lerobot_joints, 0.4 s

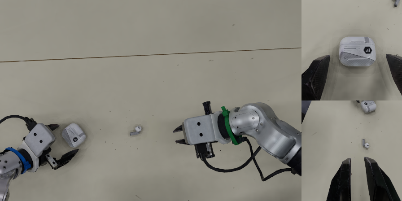R joints -64 -77 59 -23 47 16 51, 239 -49 136, -2 74 -67, 97 17 16, 14. L joints -3 71 -18 2 -45 4 -44, 262 212 30, 48 -63 -61, -79 -61 2, 70. Camera 81 17 940, 28 -1 -96, -4 -100 0
{"right_j1.pos": -64.0, "right_j2.pos": -77.1, "right_j3.pos": 59.1, "right_j4.pos": -22.8, "right_j5.pos": 47.2, "right_j6.pos": 16.0, "right_j7.pos": 51.1, "right_grip.pos": 17, "left_j1.pos": -2.7, "left_j2.pos": 70.5, "left_j3.pos": -18.4, "left_j4.pos": 2.0, "left_j5.pos": -45.0, "left_j6.pos": 4.2, "left_j7.pos": -44.2, "left_grip.pos": 86}

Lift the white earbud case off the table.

{"right_j1.pos": -64.0, "right_j2.pos": -77.1, "right_j3.pos": 59.1, "right_j4.pos": -22.8, "right_j5.pos": 47.2, "right_j6.pos": 16.0, "right_j7.pos": 51.1, "right_grip.pos": 17, "left_j1.pos": -5.6, "left_j2.pos": 67.1, "left_j3.pos": -20.8, "left_j4.pos": 4.4, "left_j5.pos": -42.3, "left_j6.pos": 3.8, "left_j7.pos": -44.0, "left_grip.pos": 85}
